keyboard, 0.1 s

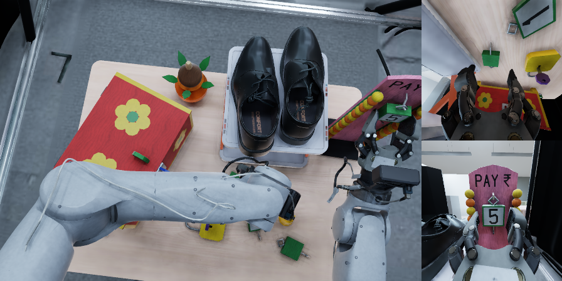R 353 637 208, 14 -49 86, 99 0 -16, 64. L 72 870 96, -9 98 19, -45 14 -88, 64. Camera 943, 0 97 24, 100 0 0

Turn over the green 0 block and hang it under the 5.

L> d3 f2 s1 x1
